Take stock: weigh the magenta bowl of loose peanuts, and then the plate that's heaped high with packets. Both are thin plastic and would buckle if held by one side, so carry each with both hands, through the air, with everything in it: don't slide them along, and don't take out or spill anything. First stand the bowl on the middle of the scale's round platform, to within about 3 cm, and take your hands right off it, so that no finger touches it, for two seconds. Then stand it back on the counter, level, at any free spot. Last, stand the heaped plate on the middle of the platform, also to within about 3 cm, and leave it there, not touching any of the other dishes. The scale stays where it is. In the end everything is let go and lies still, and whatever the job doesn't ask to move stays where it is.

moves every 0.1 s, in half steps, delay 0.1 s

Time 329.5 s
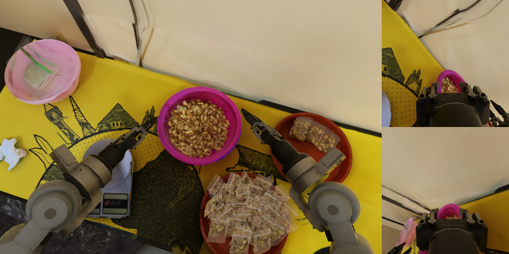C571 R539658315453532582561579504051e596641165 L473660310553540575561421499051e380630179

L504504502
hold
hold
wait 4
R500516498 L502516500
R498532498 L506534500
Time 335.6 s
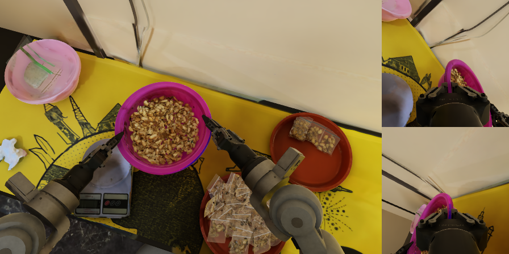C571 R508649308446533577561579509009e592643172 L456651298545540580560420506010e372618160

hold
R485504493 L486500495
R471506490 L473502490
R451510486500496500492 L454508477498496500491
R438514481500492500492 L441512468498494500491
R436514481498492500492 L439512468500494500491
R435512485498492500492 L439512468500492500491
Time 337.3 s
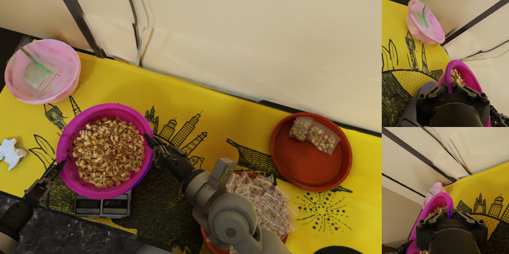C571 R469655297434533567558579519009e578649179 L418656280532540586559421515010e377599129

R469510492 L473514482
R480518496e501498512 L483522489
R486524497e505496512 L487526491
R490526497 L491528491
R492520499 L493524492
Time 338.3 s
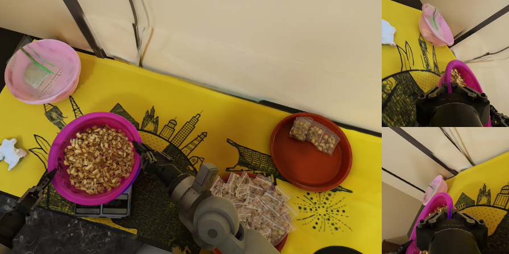C571 R462662295432533566558579520009e576649181 L411663276530540587559421516010e379598126

R500512502 L502516496
R500512502 L502516496
R500508502 L502512496
R500504502 L502508498
L502506496
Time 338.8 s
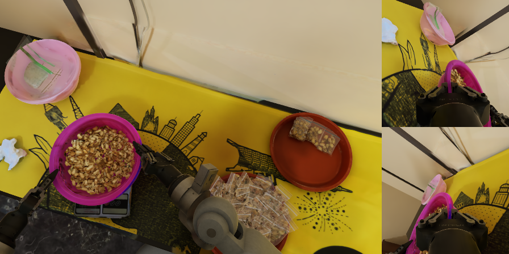C571 R461664295432533566558579520009e578649183 L411665276530540587559421516010e379599127

L502506496
L502506496
L502506496
L502506496
L502506496
L502506496
L502504498
L502504498
L502504498
R502502502500500498540 L502504498498500500540
R502502502500500498540 L502504498498500500540
R502500502500500500534 L498500500500498500533
R506498506500500500514 L494498502500498500514
R506500506 L496498502
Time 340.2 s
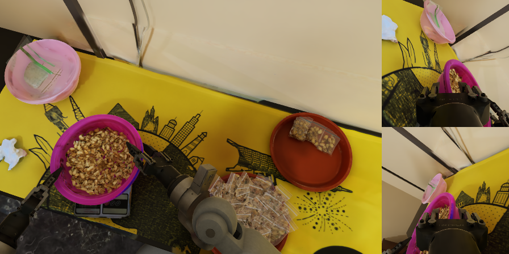C571 R461664294432533565558579521048e578649183 L412666276530540586558420517048e379599127

R504500504 L496498500
hold
hold
R512492503 L490490497
R521480506 L481482493
R527464512 L473468492
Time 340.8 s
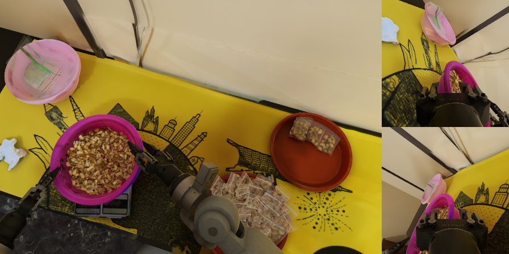C571 R462663295432533565558579520049e579648183 L410664275530541586558420517049e379598126

R531454512 L469460490
R527458510 L473464492
R519464509 L481472493
R508480503 L492484497
R502490502 L498494500
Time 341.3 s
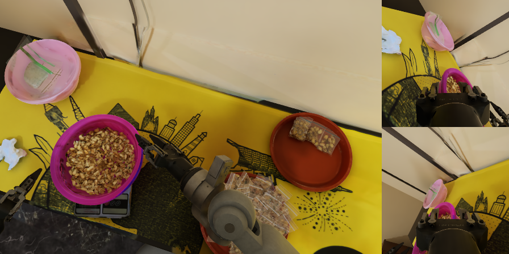C571 R469655297432533565558579520049e582647184 L404657274530541586558421517049e380593123

hold
hold
hold
hold
hold
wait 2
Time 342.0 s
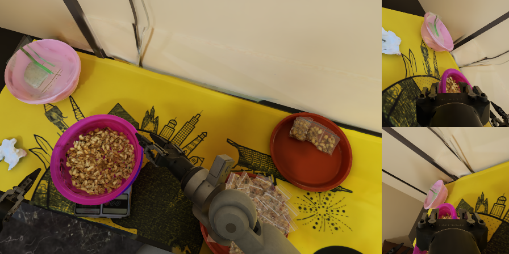C571 R469655298432533566558579521049e582647184 L404656274530540586558420517049e380593123

hold
hold
hold
hold
hold
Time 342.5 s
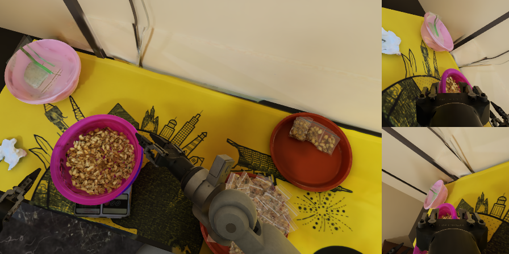C571 R469654298432533566558579521049e582647184 L404656274530540586558420517049e380593123

hold
hold
hold
hold
R488516495 L512516503
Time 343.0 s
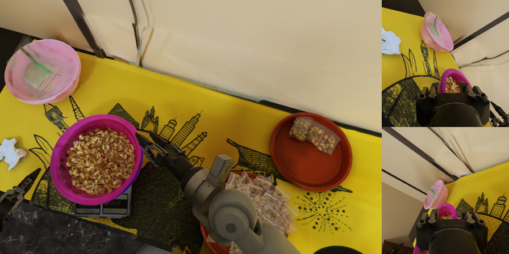C571 R469654297432533566558579521049e582647184 L404656274530540586558420517049e380593123

R477528492 L521528506
R479530492 L518526505
R483526493 L512520505
R486522495 L510520505
R485522493 L510520505
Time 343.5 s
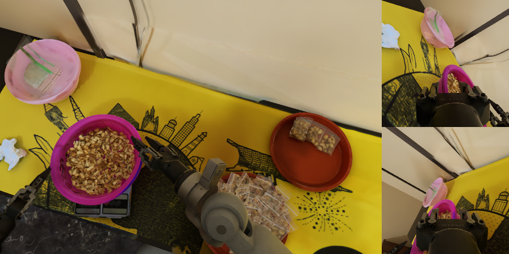C571 R465659296432533566558579521049e580648184 L408661275530540586558420517049e379596125

R490520495 L508516503
R490516497 L506512504
R494512496 L504508502
R496510496 L502508502
R494510498 L504510502
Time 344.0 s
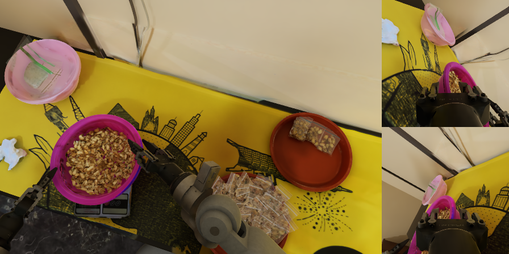C571 R462662295432533565558579521049e578648183 L410664275530540586558420517049e379598126

R494512498 L504510502
R494512496 L504510504
R494510496e505498508 L502508504
R496508498e507496508 L502506502
R502506500
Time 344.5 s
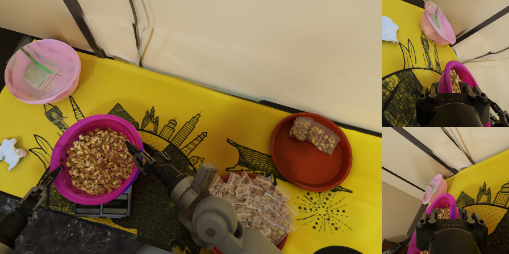C571 R460663295432532565557579521049e578649184 L411666276530540586558420517049e379599127

R504506502
R502504500
R502504500
R502504500
hold
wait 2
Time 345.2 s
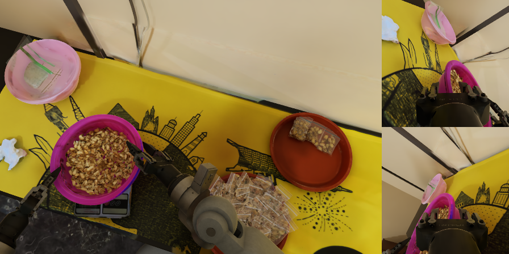C571 R461664295432533565558579521049e579648184 L411666276530540586558420517049e379599127

hold
R500500500500500500460 L500500500500500500460
R500500500500500500460 L500500500500500500460
R500500500500500500463 L500500500500500500462
R500500500500500500482 L500500500500500500481
R498498500500500500492 L500500500500500500491
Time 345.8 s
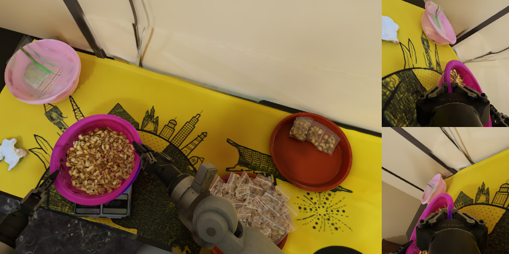C571 R461664295432533566558579520010e579648184 L411666276530540586558420517010e379599127

R498498500500500500492 L500500500500500500491
R498498500500500500492 L500500500500500500491
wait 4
R500490500 L500490500
R500480500 L502480500
R512462503 L513462507
R525446510502502502492 L523446514504502500491
R547440514502508502492 L544440525504508500491
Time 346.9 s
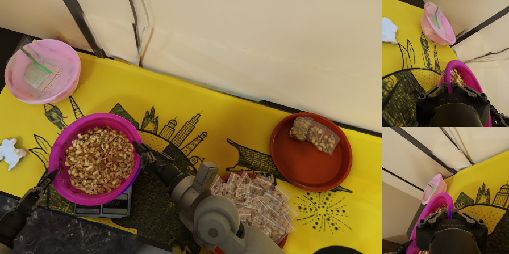C571 R462661295432534565558579519009e580648184 L412662276530541586558421518010e378598127

R563442517502512500492 L561442534502512500491
R569446517502512500492 L565446537502514500491
R565448515502510502492 L563448533502512500491
R551460512502508502492 L550460524502508500491
R539466511e509496491 L540466519502506500491
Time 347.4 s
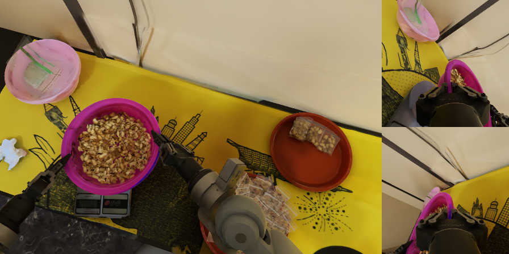C571 R477649298438534571560579514009e585646182 L425651284537541583560421513010e373600135

R521480506 L523480510
R508488503 L510488503
R502496500 L506494500
R502496500 L504494500
R502496502 L504494500
L504496500
L504496500
L502496500
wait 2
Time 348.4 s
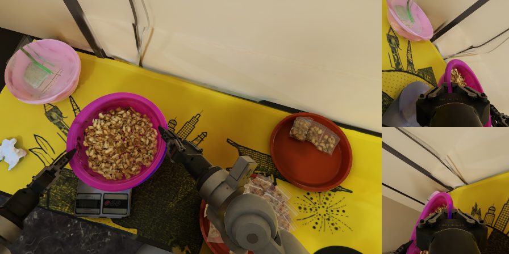C571 R481646300439533572560579514009e587645181 L429648286538541583560421511010e372601139

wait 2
R521508506 L523506508
R543516513500502500492 L544514519502502500491
R557522516500508498492 L556520526500506500491
R563526513498510498492 L560524530498510500491
R565526513498510500492 L561524534500512500491
R541520507498506500492 L538518521500508500491
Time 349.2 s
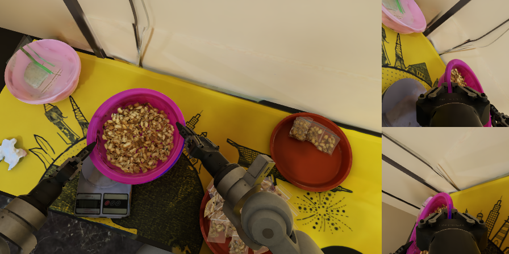C571 R493649303443533575561579511009e592643177 L441651292542540581560420508010e369606149

R538522505498506500492e502500476 L538518521498506500491
R553524510500510500492e506498471 L550522530500510500491
R561526509500510500492 L559524534500512500491
R540522505498506500492 L540520521498508500491
R540520505498508500492 L540518523498508502491
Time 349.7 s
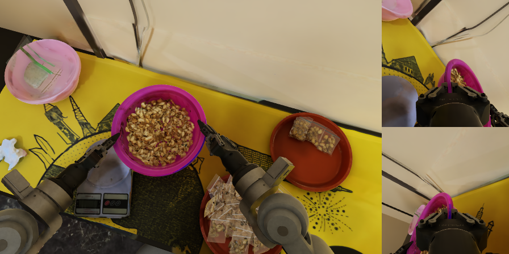C571 R506653306449533580561579507009e595641172 L453655299549540578560420503010e369614164

R553524508498510500492 L552522530500510502491
R559526510498510500492 L561524534500510500491
R541522507498506500492 L540520521498506500491
R539520507500506500492 L540518523498508500491
R551524508500510500492e498500478 L554522530500510500491
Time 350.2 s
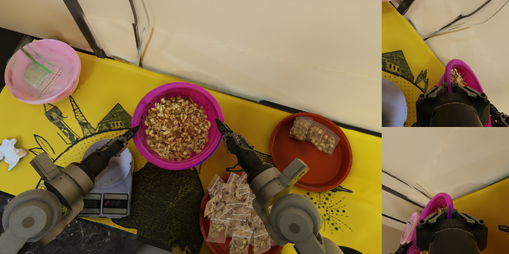C571 R519657309455533583561579502009e598639168 L465659305554540574561421499010e373622175

R559528510498510500492e496500476 L561526534500510500491
R537522505498506500492 L540520519498506500491
R535522505498504500492 L536520519498506500491
R541526507498506500492 L542524521500506500491
R539526507498506500492 L542524521500506500491
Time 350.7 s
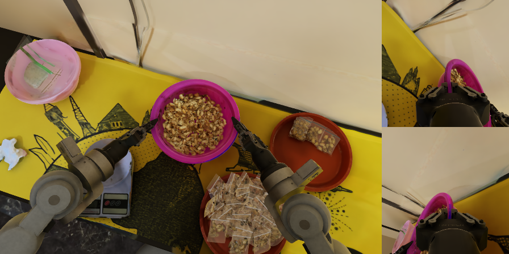C571 R531661312461533586561579498009e598639165 L477663312559540570561421494010e380630184

R524520502 L527518512
R514522501 L517520507
R508526501 L512526505
R508528501 L510528503
R504524500 L508524503
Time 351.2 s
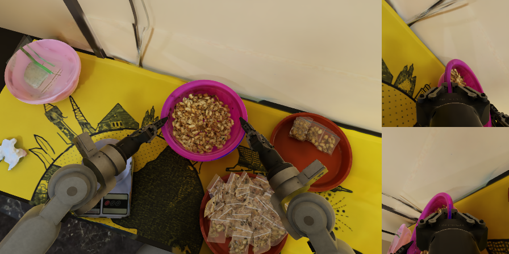C571 R536666313463533587561579496009e599638164 L483668315561540569560421493010e385634188

R502520500 L506518502
R500514500 L504514502
R498514498 L502512502
R498514498e488508495 L500512502
R498514498 L500514502
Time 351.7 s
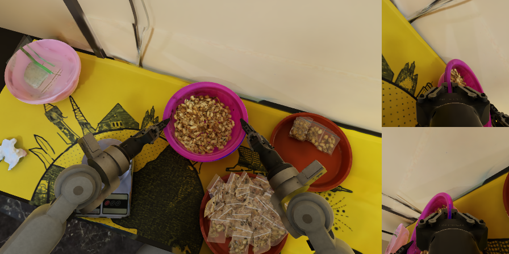C571 R537669313463533587561579496009e599638164 L484671315561540569560421493010e387635188

R498516498 L502514500
R498514498 L500512500
R498510498 L500508500
R498508498 L500506500
R498506498 L500506500
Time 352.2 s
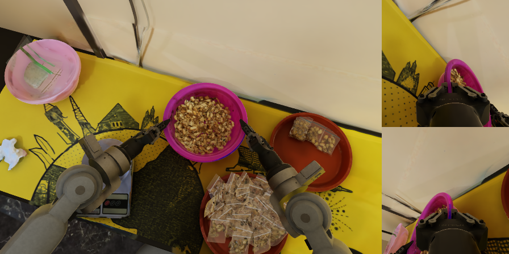C571 R538671313463533587561579496009e597640163 L484673315561540569560420493010e387636188

R498506498 L500506500
R498506498 L500506500
R498506498 L500506500
R498504498 L500504500
R498504498
R498504498
R498504498
R498502498
R498502498e473516488
R498504498e448528480
R498502496e438532477
R498502496e436530479
R500504496e434526481
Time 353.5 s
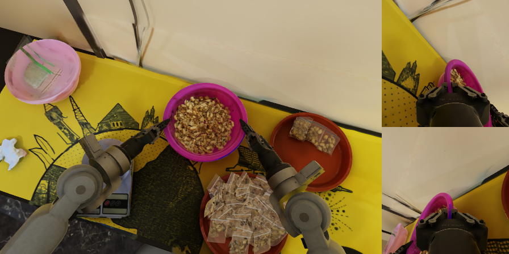C571 R537671314463533587562579497009e588645161 L484673315561540569560420493010e387636188

R500504496e433524483
R498502496e433522487
R498502496
R498502496
R498504496
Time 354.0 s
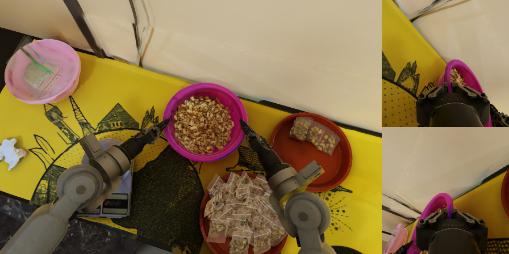C571 R538671314463533587561579496009e574650158 L484673315561540569560421493010e387636188

R498504496
R498502496
R498502496
R498502496
R498504496
R498504498500500500536 L500500498500502500535
R498502498500500500536 L500500498500502500535
R500500498500500500528 L498498502500500500528
R506496502500502500510 L494496506500498500509
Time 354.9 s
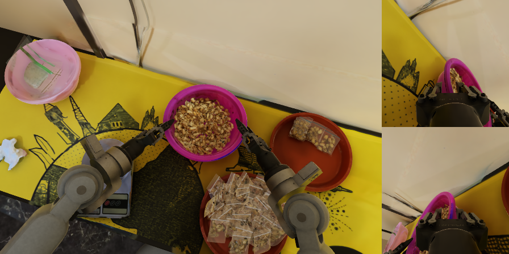C571 R536672313462533586561579496038e574650158 L485674314562540568560421493039e387636188

R506496502 L496496504
R504496504 L496494504
R502498502 L498496502
hold
R516482499 L486478501
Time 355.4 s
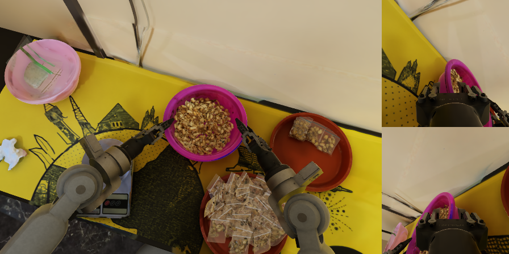C571 R537672313463533587561579496043e574649157 L484674315561541568560421493043e387635188

R528464498 L472456500
R539458479500504498500e549480478 L477456488
R543460461498508498500e555472458 L492470471502504500500
R535470455498508498500 L497480464500506500500
R528478448496514500500 L501486466500506504500
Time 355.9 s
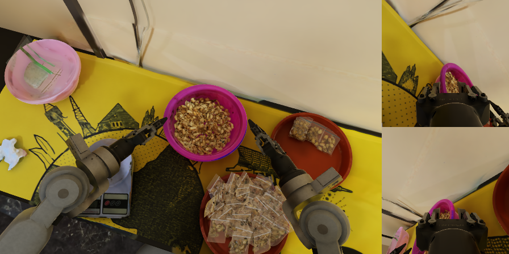C571 R545664308466534588561579492043e581646152 L480666312562540568560421492043e382632186

R529488438492518501500e503478432 L511492461500508504500
R525488432492520503500e499474428 L515498457500510504500
R513492459496512500500 L508498473500506502500
R511496459498508500500 L510498473500506502500
R526496444496512500500 L515500465500508504500
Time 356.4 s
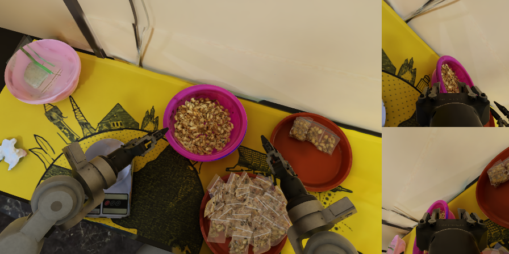C571 R551661295479539590558579480043e580641138 L481664304564542564562422488043e378628182

R529500432494514500500 L519500458500510504500
R515496459498508500500 L512502473500506502500e484484499
R517500459498506500500 L512504473500506502500e486484501
R526500444496510500500 L518502467500508504500
R529502432496510500500 L523502460500510504500
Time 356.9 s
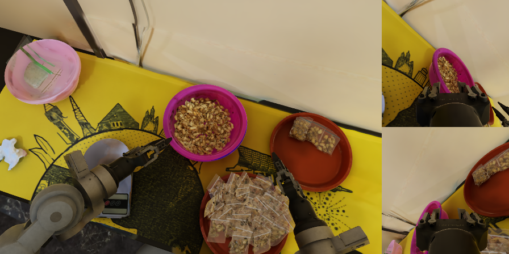C571 R557661282487541590556578472043e578635124 L484664297567543561563424484043e375625181

R517500459 L516504473500506502500
R519504458498504500500 L516504473500506502500
R526502444498504500500 L520504466500508502500
R529506432496504500500 L523506460500508502500
R517504459 L516504473
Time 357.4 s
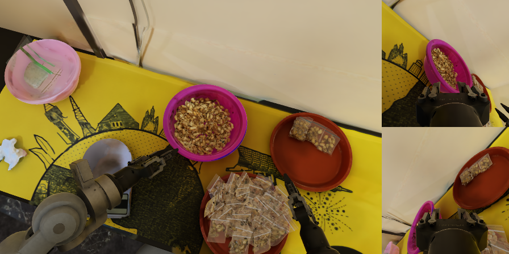C571 R563661268491543590554578468043e575624110 L488665289569544557564426479043e374624180

R517504459496502500500 L516504473500506502500
R524502444 L520506468500508504500
R531508431496502498500 L525508462500508502500
R521508456 L516504475
R515508457496502498500 L516504475498504502500
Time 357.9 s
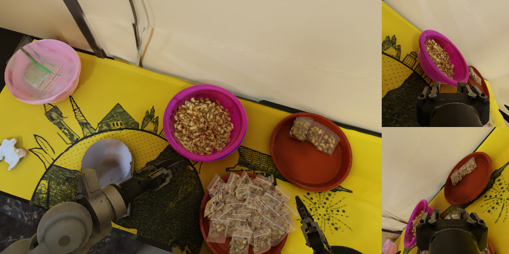C571 R569662255493546589554577465043e574610099 L493666282571545553564428476043e374623179

R516506443 L522504468500506504500
R519514428494500498500 L527504460500510502500
R515512455 L516502475500506500500e494494504
R505512456496502498500 L516502475500506502500
R497516440496500498500 L520504468500506504500
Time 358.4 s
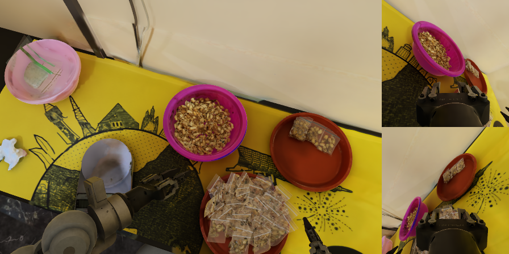C571 R573664243494548588554575463043e571596092 L497667276573547550565429472043e373623179

R496526426492500499500 L525504460500508504500
R501518456494500498500 L516502475
R489520463494502498500e508462493 L516502475498506500500
R479522461494502496500e510462493 L518504471500506502500
R469526460494498498500 L520504468500506502500
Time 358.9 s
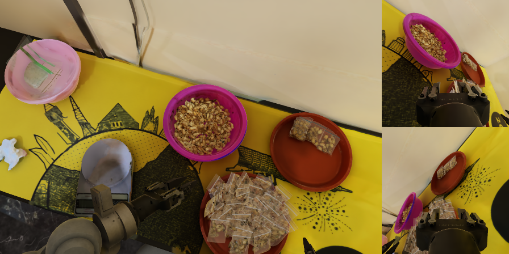C571 R571668230496552586555573459043e568585088 L501667270574548546565431468043e373623179

R474516470496498500500 L516502471498506502500
R487512481 L509502483
R489510487 L511502483
R489510491e518490503 L511502481e496496504
R489510489e522490502 L512500479500502500500e494494504
